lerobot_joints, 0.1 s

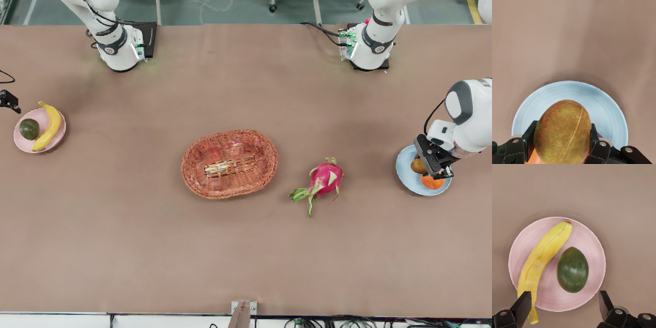R joints -23 -3 -18 -143 0 140 -56, 355 -828 155, 0 0 -100, 28 -96 0, 75. L joints 20 13 -13 -130 4 145 82, 529 610 106, 1 0 -100, -96 -27 -1, 54. Camera 868 28 1050, -34 -2 -94, -1 100 -2
{"right_j1.pos": -22.9, "right_j2.pos": -3.3, "right_j3.pos": -18.5, "right_j4.pos": -143.2, "right_j5.pos": -0.3, "right_j6.pos": 140.2, "right_j7.pos": -56.3, "right_grip.pos": 88, "left_j1.pos": 20.5, "left_j2.pos": 13.0, "left_j3.pos": -12.7, "left_j4.pos": -129.9, "left_j5.pos": 3.8, "left_j6.pos": 144.6, "left_j7.pos": 81.9, "left_grip.pos": 63}

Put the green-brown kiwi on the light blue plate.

{"right_j1.pos": -22.9, "right_j2.pos": -3.3, "right_j3.pos": -18.5, "right_j4.pos": -143.2, "right_j5.pos": -0.3, "right_j6.pos": 140.2, "right_j7.pos": -56.3, "right_grip.pos": 88, "left_j1.pos": 20.5, "left_j2.pos": 11.9, "left_j3.pos": -12.7, "left_j4.pos": -131.8, "left_j5.pos": 4.1, "left_j6.pos": 145.1, "left_j7.pos": 81.3, "left_grip.pos": 16}
